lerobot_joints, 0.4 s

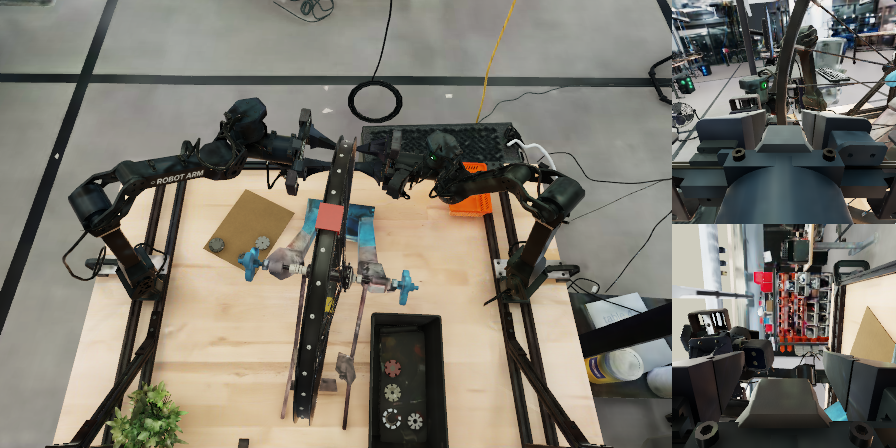R joints -46 104 44 62 -38 -88, 263 -65 214, 15 99 1, 0 1 -100, 65. L joints 39 99 69 27 46 -171, 195 -5 317, -16 -99 -3, -98 16 -10, 36. Camera -290 -5 1033, 42 0 -91, 0 -100 1
{"right_j1.pos": -46.4, "right_j2.pos": 103.6, "right_j3.pos": 43.7, "right_j4.pos": 62.4, "right_j5.pos": -38.2, "right_j6.pos": -88.2, "right_grip.pos": 82, "left_j1.pos": 39.4, "left_j2.pos": 99.5, "left_j3.pos": 69.0, "left_j4.pos": 26.8, "left_j5.pos": 46.2, "left_j6.pos": -171.1, "left_grip.pos": 46}

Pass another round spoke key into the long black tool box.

{"right_j1.pos": -46.4, "right_j2.pos": 103.6, "right_j3.pos": 43.7, "right_j4.pos": 62.4, "right_j5.pos": -38.2, "right_j6.pos": -88.2, "right_grip.pos": 82, "left_j1.pos": 47.8, "left_j2.pos": 92.4, "left_j3.pos": 74.7, "left_j4.pos": -33.6, "left_j5.pos": 55.5, "left_j6.pos": -114.6, "left_grip.pos": 63}
